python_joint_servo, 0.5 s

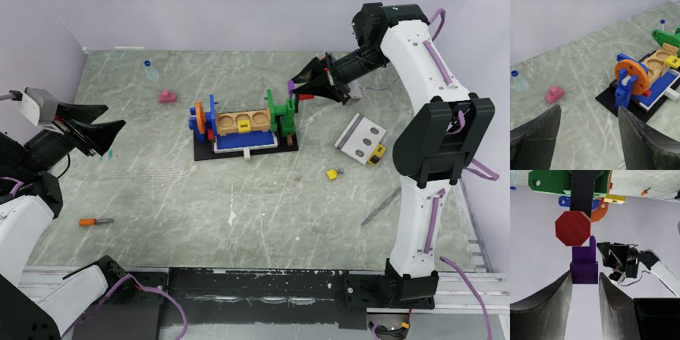R joints 8 136 130 -83 -50 87, 436 -95 203, -8 77 -63, -99 -15 -6, 25. L joints 28 67 29 37 65 1, 330 306 231, 80 -60 -1, -60 -80 0, 55. Camera 1 -1 720, 39 1 -92, 1 -100 0
right.servo_j([0.138, 2.372, 2.272, -1.455, -0.880, 1.523])
right.gripper.move(0.025)
left.servo_j([0.489, 1.175, 0.500, 0.653, 1.140, 0.020])
left.gripper.move(0.055)

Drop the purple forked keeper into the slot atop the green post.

right.servo_j([0.134, 2.399, 2.283, -1.469, -0.883, 1.518])
right.gripper.move(0.000)
